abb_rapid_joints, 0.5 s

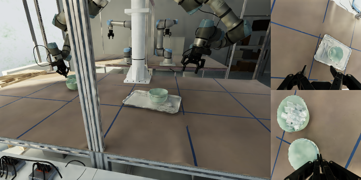R joints 53 -120 100 -31 135 33, 246 -668 70, -7 21 -98, 32 -92 -22, 5. L joints -57 -91 -117 -107 -132 -67, 442 422 214, 6 -22 -97, 24 -95 22, 88. Camera 1417 235 458, -91 -17 -37, -18 98 0
T_ROB_R: MoveAbsJ [53.0,-119.9,100.0,-30.7,134.5,32.9], vmax, fine, tool0;
T_ROB_R: g_MoveTo 4.6;
T_ROB_L: MoveAbsJ [-57.4,-90.9,-117.4,-107.1,-132.5,-67.4], vmax, fine, tool0;
T_ROB_L: g_MoveTo 87.6;

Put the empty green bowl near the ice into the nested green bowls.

T_ROB_R: MoveAbsJ [58.9,-120.7,120.2,-55.2,138.2,26.0], vmax, fine, tool0;
T_ROB_R: g_MoveTo 0.3;
T_ROB_L: g_MoveTo 87.5;
